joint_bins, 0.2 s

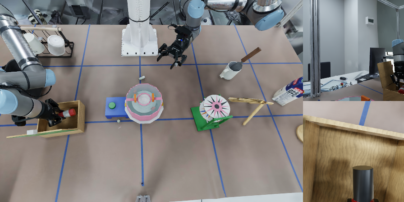R joints 58 -65 79 -81 138 113, 575 -422 76, -18 13 -98, -95 -27 14, 36. L joints -8 -107 -122 8 44 -187, 393 116 250, 77 -63 0, -63 -77 0, 76. Camera 852 -1 823, -41 6 -91, 6 100 4

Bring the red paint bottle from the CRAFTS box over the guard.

130 128 133 120 129 125 0 128 128 128 128 128 128 222
